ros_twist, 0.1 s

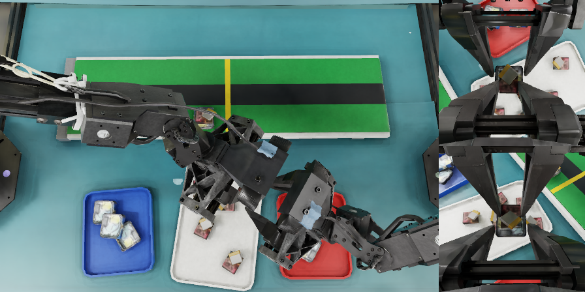R -45 -61 92, 42 69 -59, 86 -52 1, 42. L -32 -38 108, -27 -46 -84, -86 50 0, 25. Camera -133 0 685, 28 0 -96, 0 -100 0

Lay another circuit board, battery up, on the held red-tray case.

right_twist: {linear: {x: 0.000, y: 0.000, z: 0.000}, angular: {x: 0.00, y: 0.00, z: 0.00}}
right_gripper: {position: 0.000}
left_twist: {linear: {x: 0.005, y: 0.000, z: -0.009}, angular: {x: 0.00, y: 0.00, z: 0.00}}
left_gripper: {position: 0.000}
